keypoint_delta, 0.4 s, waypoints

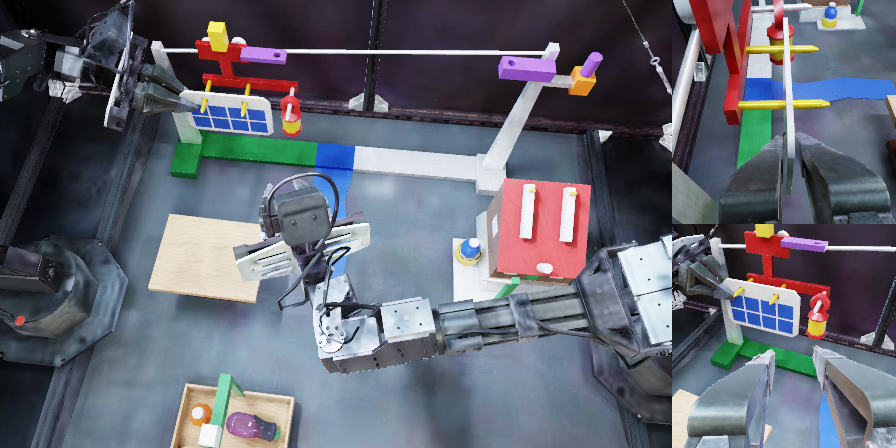R -52 567 329, -29 17 94, 96 -1 30, 24. L -206 651 525, 92 39 -5, -5 -2 -100, 3. Camera 838, 2 90 44, 100 -2 0

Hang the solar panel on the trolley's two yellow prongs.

R500500500496500499504500501 L500499506501501505500500496
